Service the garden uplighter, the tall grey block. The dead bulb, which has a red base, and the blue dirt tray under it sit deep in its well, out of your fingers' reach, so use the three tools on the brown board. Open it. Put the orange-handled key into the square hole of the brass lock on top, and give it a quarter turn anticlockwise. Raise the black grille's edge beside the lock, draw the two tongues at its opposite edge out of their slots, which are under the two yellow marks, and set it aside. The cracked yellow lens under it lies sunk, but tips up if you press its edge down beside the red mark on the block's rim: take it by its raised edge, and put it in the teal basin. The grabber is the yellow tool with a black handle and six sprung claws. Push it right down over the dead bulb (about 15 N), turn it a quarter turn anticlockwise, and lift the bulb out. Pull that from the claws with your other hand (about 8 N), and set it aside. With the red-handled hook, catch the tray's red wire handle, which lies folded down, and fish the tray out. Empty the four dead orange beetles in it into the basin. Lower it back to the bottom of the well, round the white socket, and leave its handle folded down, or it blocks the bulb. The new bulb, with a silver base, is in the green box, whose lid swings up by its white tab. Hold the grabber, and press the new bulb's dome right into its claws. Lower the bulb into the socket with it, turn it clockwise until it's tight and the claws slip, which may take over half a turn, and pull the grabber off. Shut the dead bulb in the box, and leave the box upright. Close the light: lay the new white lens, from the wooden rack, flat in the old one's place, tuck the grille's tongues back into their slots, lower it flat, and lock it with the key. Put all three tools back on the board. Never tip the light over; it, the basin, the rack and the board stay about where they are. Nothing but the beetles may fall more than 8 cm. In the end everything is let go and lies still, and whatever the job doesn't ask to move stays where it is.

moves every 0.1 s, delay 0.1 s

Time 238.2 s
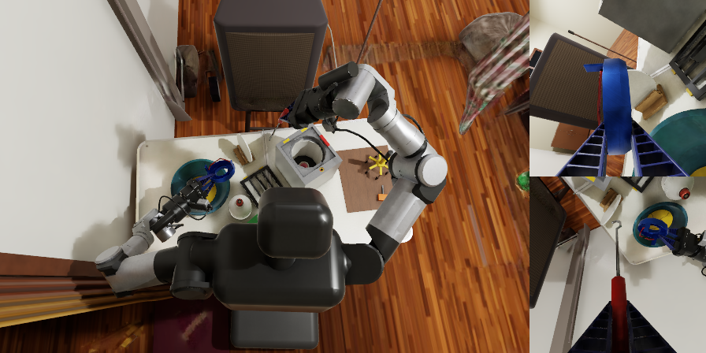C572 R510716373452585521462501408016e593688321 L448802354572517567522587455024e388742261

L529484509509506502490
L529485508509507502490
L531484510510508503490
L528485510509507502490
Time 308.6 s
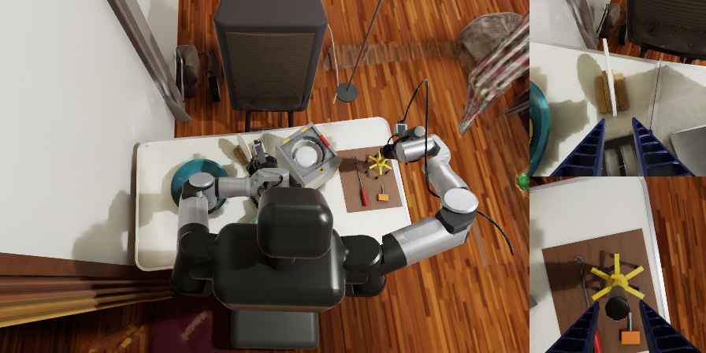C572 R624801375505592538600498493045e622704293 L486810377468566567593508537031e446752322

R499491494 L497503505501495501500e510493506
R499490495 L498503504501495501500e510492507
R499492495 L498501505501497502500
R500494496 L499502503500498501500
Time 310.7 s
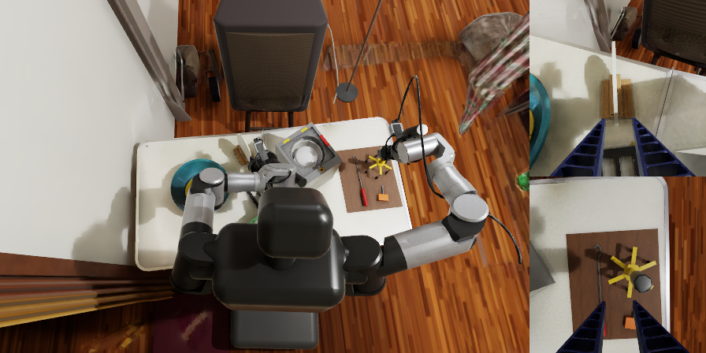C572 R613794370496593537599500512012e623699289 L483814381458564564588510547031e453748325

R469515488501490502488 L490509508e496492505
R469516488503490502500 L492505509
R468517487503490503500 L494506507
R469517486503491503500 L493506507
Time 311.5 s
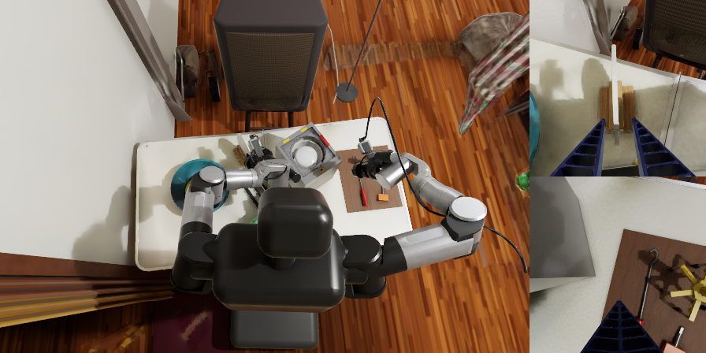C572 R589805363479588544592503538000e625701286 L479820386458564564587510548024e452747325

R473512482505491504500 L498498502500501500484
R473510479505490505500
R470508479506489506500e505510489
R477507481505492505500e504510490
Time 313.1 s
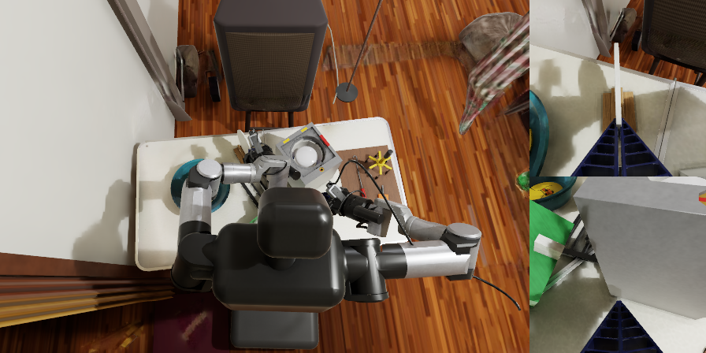C572 R550811337436561547561502579000e628718271 L479812387458565564588510547005e450739329

R485499489502496503500 L501493502
R489499492502497502500 L500496500
R490498494502497502500 L500497500
R492499494501497502500 L500497500
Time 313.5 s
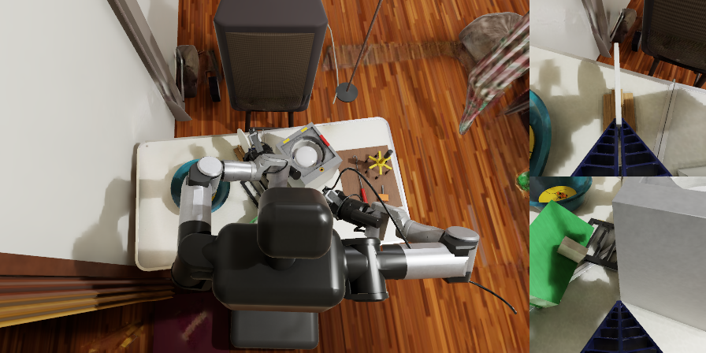C572 R545810333432558546556501583000e628720270 L480810387459565564588510547005e451736331

R493499495501497502500 L500497500e504491504
R494500496 L500497500e504490504
R494500496501498501500 L500496502
R494499496
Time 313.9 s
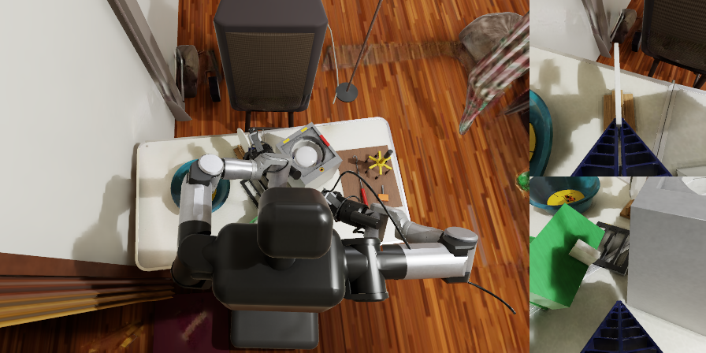C572 R542810332430556544554500584000e628721270 L480809387459565564588510547005e451734332

R494499496501498501500 L500499500
R496499498
R498500498 Le503495502
Le503495502
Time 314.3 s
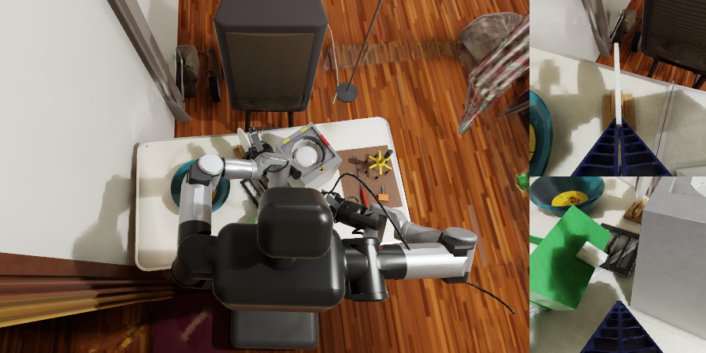C572 R541810331429555543552500585000e628722270 L480809387459565564588510547005e452733332

hold
hold
hold
R492503502 L500485500502502494496
R485507505 L501470500503504488496
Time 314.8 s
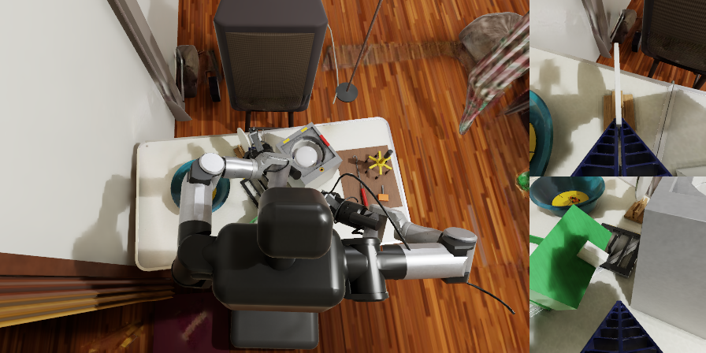C572 R540810331428555543552500586000e627723270 L480807387460565564588508547005e451731332

R489505505 L502477501502504492496
R490505504 L505478500502504491496
R487507505 L505470500502505487496
R489505504 L503473502502504489496e473477498
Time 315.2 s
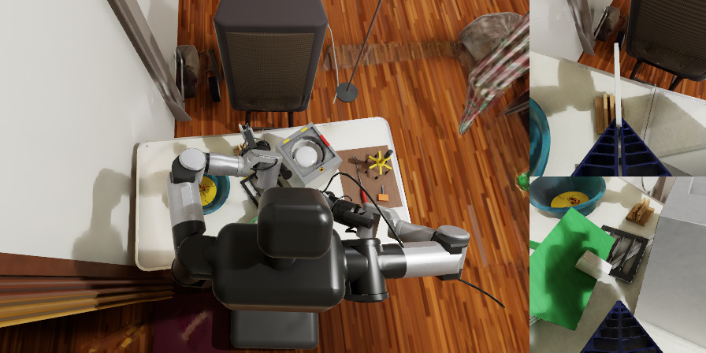C572 R534813333428555543552500586000e626729272 L480795388476569569591491541005e437723333

R489503503 L507475500501504488496e475479495
R485503501 L507469500501505486496
R487501500 L505474501501504489496
R489492495500498501500 L509475499500504488496
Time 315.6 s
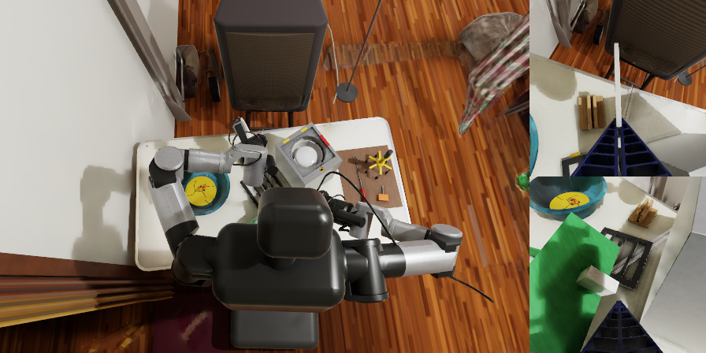C572 R529814334428555543552500585000e624732274 L482784388492571570590475536005e425715331

R489485491500497500500 L512470498500505484496
R492489493 L507478501501503490496
R492485492501493501500 L510484498500503490496
R491478490501488502500 L517479495499505485496
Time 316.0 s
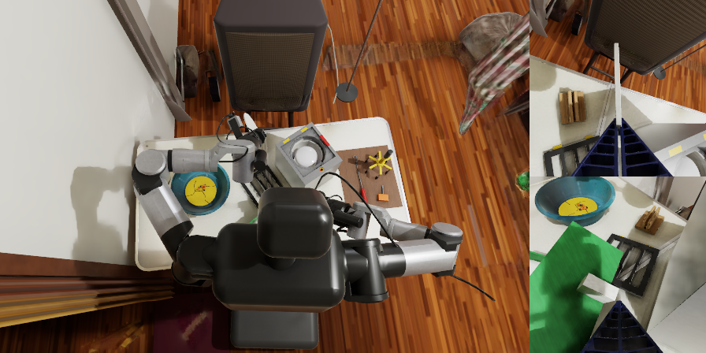C572 R526810331426554541548500588000e624730276 L485776388506572569587461532005e417711327

R487473488501487502500 L520475496500505482496
R486475486501487502500 L523479494500506482496
R483478483501487502500 L526485491499506483496
R483481483501488502500 L528488490499505483496
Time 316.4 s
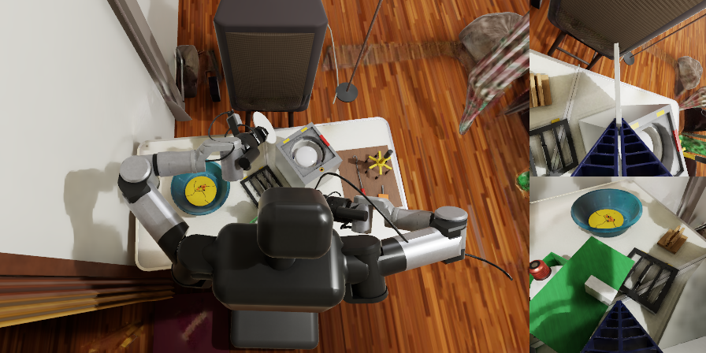C572 R520799325418551525529500596000e624719286 L496766384533568566575439525005e409710322

R481483482500488502500 L532494487498505483496
R482486482500489502500 L532498486499505483496
R487491488500493502500 L521500491499504490496e498518497
R488494488500494501500 L521505489498504491496
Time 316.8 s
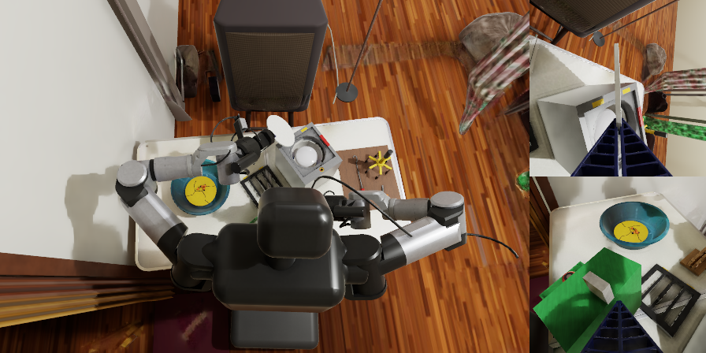C572 R513794319414548513515500599000e622713294 L507765379551561561562425523005e407715320

R485494485500493501500 L529505489499503487496
R486495486500493501500 L526507488499503489496
R486498487500494501500 L526508487499504489496
R484499485500493502500 L529511486499505488496
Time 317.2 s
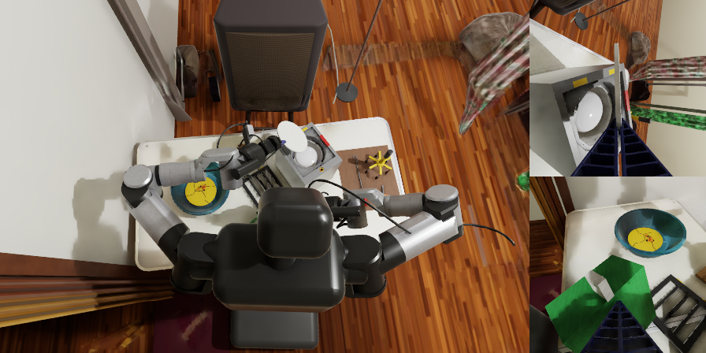C572 R507792314412547506507500600000e619713299 L517767375562553558552417521005e408724320

R485499486500494502500 L526514487498504489496
R485502486500494501500 L524517491498504489496
R482505483500493501500 L524522492499504488496
R487504488500495501500 L515519495499503492496
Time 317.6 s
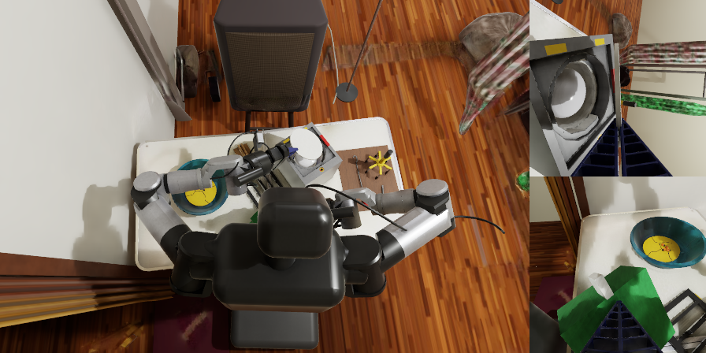C572 R499792307411544496496500600000e615718304 L529773368576541551536409519005e410736317

R487507488500495501500 L505510498498501497496
R483511484500494502500 L500501502
R481515482500494502500
R482517484500494502500
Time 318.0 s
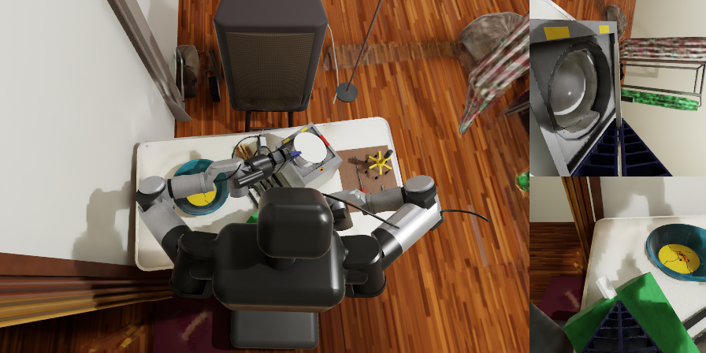C572 R492796301410542489488500599000e610725309 L530776368577540550534408520005e411741316

R485516487499496501500
R489515490499497501500
R506504497
R519493503
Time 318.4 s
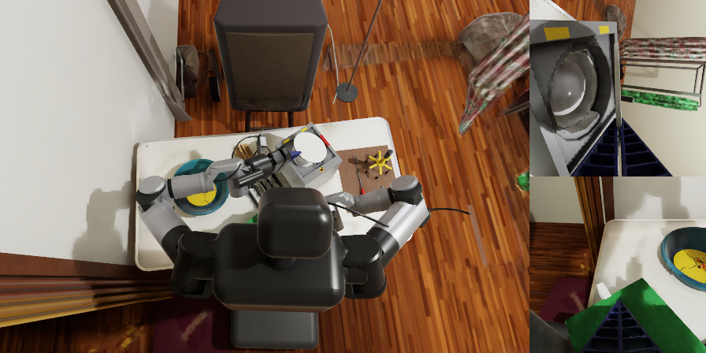C572 R487800297410540484483500598000e606730311 L530776368577540550534408520005e411741316

R520490505
R510494502
R509495502
R511494502
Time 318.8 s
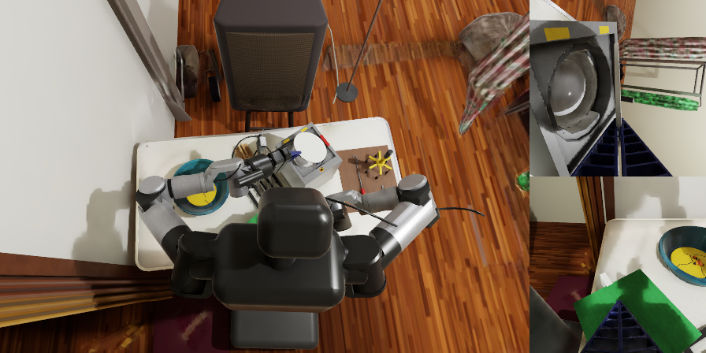C572 R494797298410540484482500598000e610724309 L530776368577540550534408520005e411741316

R511495502
R508496501
R506496501
R506496501
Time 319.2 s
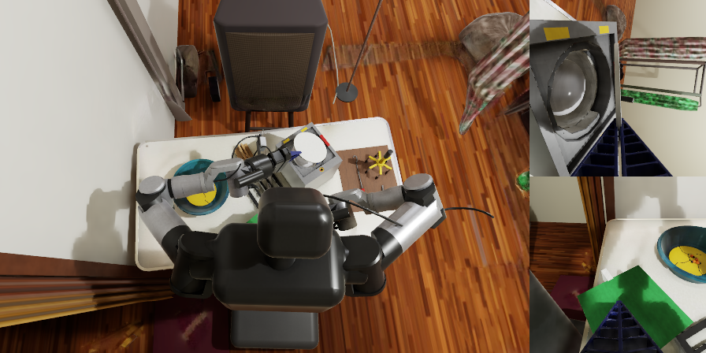C572 R497796299410540484483500598000e611720309 L530776368577540550534408520005e411741316

R506497501
R505497501
R505497501
R504498501e505499494
